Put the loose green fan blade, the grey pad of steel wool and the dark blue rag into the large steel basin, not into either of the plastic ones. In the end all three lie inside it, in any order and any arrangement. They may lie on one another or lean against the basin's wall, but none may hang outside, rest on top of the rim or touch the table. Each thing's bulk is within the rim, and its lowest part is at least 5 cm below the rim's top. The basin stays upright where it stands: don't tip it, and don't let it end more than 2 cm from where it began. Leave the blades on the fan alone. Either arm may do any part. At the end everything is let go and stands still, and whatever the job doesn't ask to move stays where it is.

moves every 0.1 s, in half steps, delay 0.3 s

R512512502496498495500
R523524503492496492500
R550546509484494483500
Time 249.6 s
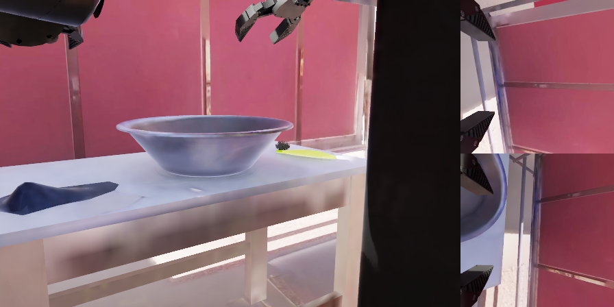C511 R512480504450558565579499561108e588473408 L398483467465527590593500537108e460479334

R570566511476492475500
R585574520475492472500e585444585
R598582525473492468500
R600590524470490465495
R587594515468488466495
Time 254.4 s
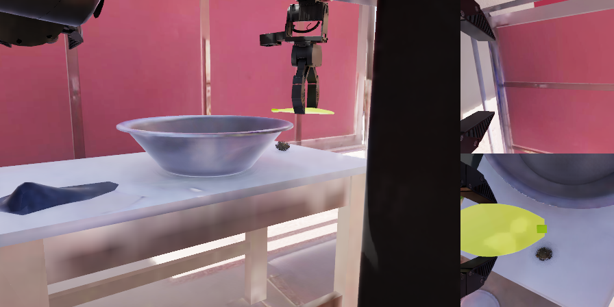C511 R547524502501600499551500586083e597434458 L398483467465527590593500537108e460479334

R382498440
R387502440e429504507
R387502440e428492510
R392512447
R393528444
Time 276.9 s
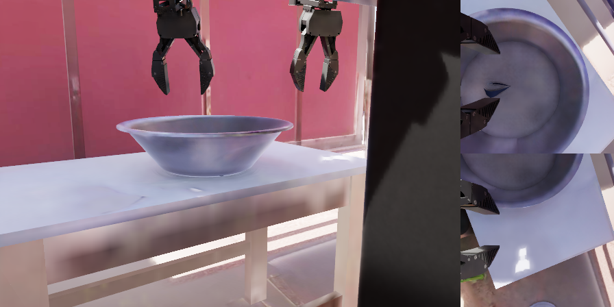C511 R549508484495598520597500525053e626422443 L476510466503596527599500490074e422434385

done
